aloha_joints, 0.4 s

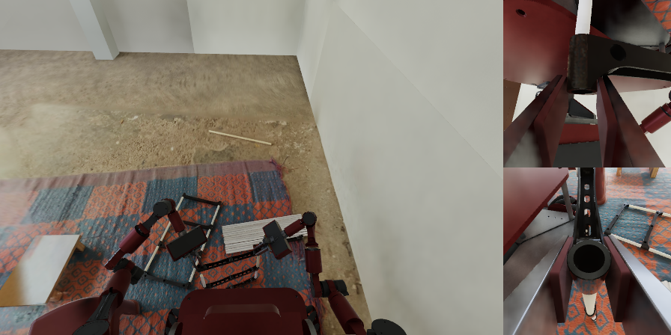R joints 140 -92 -92 -72 69 120 -64, 409 -70 395, -28 80 -53, 95 30 -6, 19. L joints -136 -75 133 -99 -104 110 -119, 332 193 441, -66 -44 -61, 60 -80 -8, 19. Camera -50 1 1460, 68 -4 -73, -3 -100 3
[-2.374, -1.317, 2.321, -1.721, -1.807, 1.924, -2.080, 0.21, 2.445, -1.599, -1.605, -1.265, 1.205, 2.090, -1.116, 0.21]

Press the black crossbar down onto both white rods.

[-2.355, -1.312, 2.325, -1.774, -1.779, 1.899, -2.095, 0.00, 2.441, -1.590, -1.610, -1.271, 1.205, 2.090, -1.150, 0.00]
